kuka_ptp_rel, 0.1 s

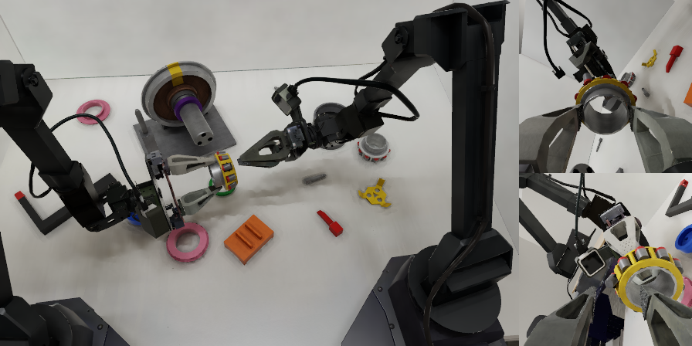R joints 9 36 32 -94 -91 84, 282 -33 171, -23 97 2, 44 12 -89, 37. L joints -11 38 52 64 -90 59, 277 32 141, 24 -97 -1, -49 -11 -87, 50. Camera -119 -3 715, 56 -8 -83, -15 -99 -1

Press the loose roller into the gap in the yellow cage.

R: PTP_REL {A1 0.30, A2 0.00, A3 0.02, A4 0.32, A5 0.12, A6 -0.01}
R: GRIP(37.2)
L: GRIP(6.7)
